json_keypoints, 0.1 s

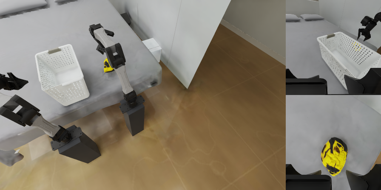R 411 -260 165, 21 -35 -91, -84 -53 1, 73. L 337 301 280, 63 -67 -39, -68 -72 12, 74. Camera -477 -45 962, 44 -28 -85, -53 -85 1
{"right": {"points": [385.1, -218.1, 275.1, 449.9, -234.8, 165.1, 371.3, -284.5, 165.7]}, "left": {"points": [261.2, 381.2, 326.3, 305.2, 267.1, 285.6, 369.4, 334.7, 274.0]}}

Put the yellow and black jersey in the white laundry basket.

{"right": {"points": [391.0, -223.3, 267.8, 455.1, -242.8, 157.7, 374.0, -290.2, 159.0]}, "left": {"points": [266.1, 387.9, 333.9, 310.1, 273.8, 293.3, 377.6, 339.2, 291.3]}}
